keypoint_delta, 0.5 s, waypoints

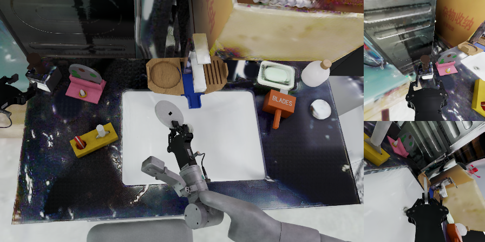R 77 788 277, -29 20 94, 48 -81 32, 9. L -333 757 371, 31 50 81, 93 1 -37, 49. Camera 1012, 12 93 35, 99 -13 0

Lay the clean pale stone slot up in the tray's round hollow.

R501502538513499505494508497 L500500500504500498496500502
